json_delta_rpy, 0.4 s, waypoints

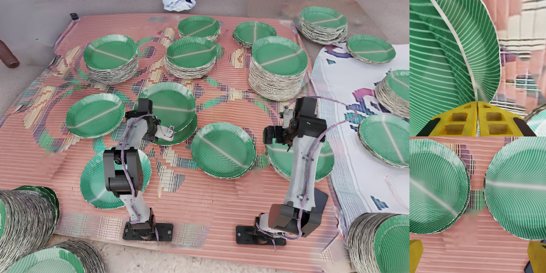R 285 -279 299, 46 1 -89, -3 -100 -2, 94. L 408 239 130, 38 -7 -92, -91 16 -38, 1. Camera -185 -5 982, 57 2 -82, 3 -100 0

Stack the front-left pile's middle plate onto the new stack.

{"right": {"position": {"x": -0.1, "y": 0.1, "z": 0.0}}, "left": {"position": {"x": -74.2, "y": -130.0, "z": 20.9}, "rotation": {"roll": 3.3, "pitch": 9.4, "yaw": 0.3}, "grip": 0.00}}
